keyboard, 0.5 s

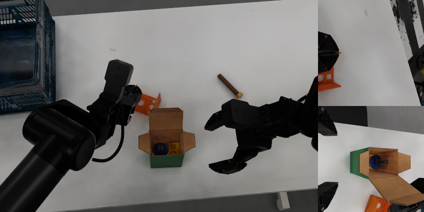R 123 811 238, -58 81 -3, -5 1 100, 84. L -69 855 407, 25 70 66, 92 2 -38, 2. Camera 905, 0 92 39, 100 0 0

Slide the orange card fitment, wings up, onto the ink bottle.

R> x1 L> a19 r19 s7 q1 x2
